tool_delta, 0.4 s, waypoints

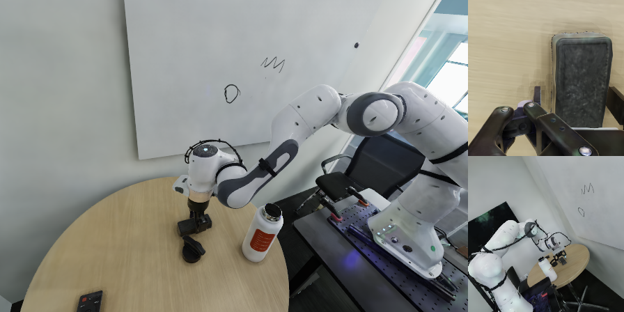R -16 640 454, 1 100 0, 48 0 -88, 69. Camera 655, 12 55 83, 98 -21 0

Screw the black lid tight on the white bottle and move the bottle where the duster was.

R489531421500500549501
